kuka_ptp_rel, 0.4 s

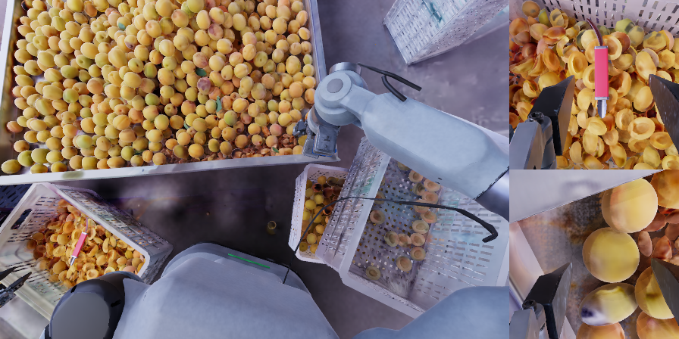R joints -125 -67 85 95 4 31 -58, 470 -56 438, 6 3 -100, -10 99 2, 56. L joints 156 -76 -102 -82 -40 -6 72, -152 638 402, 54 0 -84, 1 -100 0, 50. Camera 209 29 1146, 17 5 -98, 29 -96 0

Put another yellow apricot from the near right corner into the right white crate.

R: PTP_REL {A1 -1.26, A2 -0.12, A3 -0.36, A4 -0.04, A5 -1.48, A6 -0.84, A7 1.02}
R: GRIP(51.0)
L: GRIP(50.3)
